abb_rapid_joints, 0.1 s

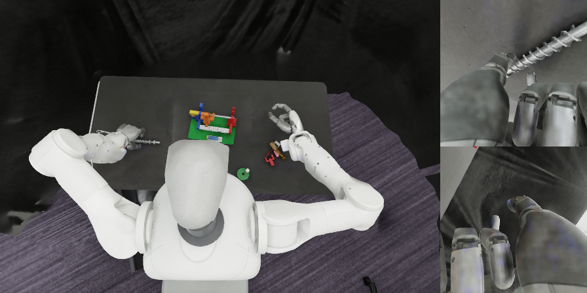R joints 43 -77 19 99 -25 -21 17, 476 -292 181, 50 84 -22, -78 54 32, 28, tips -39 -80 196, -36 -114 195, -17 -77 100, 3 -78 93, 23 -84 83. L joints 125 -39 -93 101 -72 -32 -8, 402 315 29, 2 0 -100, 100 -9 2, 32, tips -46 74 198, -43 115 198, -20 75 101, 1 77 96, 18 80 85. Camera -9 -42 1240, 30 -2 -95, -2 -100 1
T_ROB_R: MoveAbsJ [42.7,-77.1,19.1,99.0,-25.2,-20.7,17.4], vmax, fine, tool0;
T_ROB_R: g_MoveTo 27.9;
T_ROB_R: Set_thumb [-39.1,-80.5,196.4];
T_ROB_R: Set_index [-36.0,-114.4,195.0];
T_ROB_R: Set_middle [-17.2,-77.3,99.8];
T_ROB_R: Set_ring [2.7,-78.4,93.2];
T_ROB_R: Set_little [22.6,-83.7,83.4];
T_ROB_L: MoveAbsJ [125.0,-38.6,-92.5,100.7,-71.5,-31.8,-8.1], vmax, fine, tool0;
T_ROB_L: g_MoveTo 32.3;
T_ROB_L: Set_thumb [-45.8,74.1,198.3];
T_ROB_L: Set_index [-43.4,114.7,198.2];
T_ROB_L: Set_middle [-19.7,74.9,100.6];
T_ROB_L: Set_ring [0.8,77.0,95.7];
T_ROB_L: Set_little [18.1,80.3,85.4];

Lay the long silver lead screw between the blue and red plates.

T_ROB_R: g_MoveTo 30.0;
T_ROB_R: Set_thumb [-38.8,-81.2,196.1];
T_ROB_R: Set_index [-35.8,-113.6,194.7];
T_ROB_L: MoveAbsJ [124.2,-38.5,-92.2,100.4,-71.6,-32.1,-8.4], vmax, fine, tool0;
T_ROB_L: g_MoveTo 34.8;
T_ROB_L: Set_thumb [-45.8,74.3,198.2];
T_ROB_L: Set_index [-43.3,114.4,198.1];
T_ROB_L: Set_ring [0.8,76.9,95.7];
T_ROB_L: Set_little [18.0,80.4,85.3];
